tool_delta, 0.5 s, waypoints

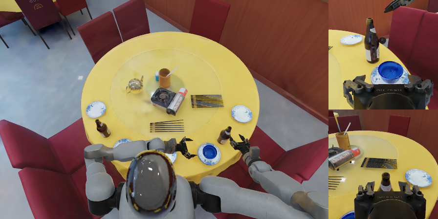R 424 1094 468, -10 50 86, 99 0 11, 60. L 189 1203 429, 85 50 16, 19 0 -98, 102. Camera 1352, -1 86 52, 100 1 0

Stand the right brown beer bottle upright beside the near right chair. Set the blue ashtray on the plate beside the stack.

done
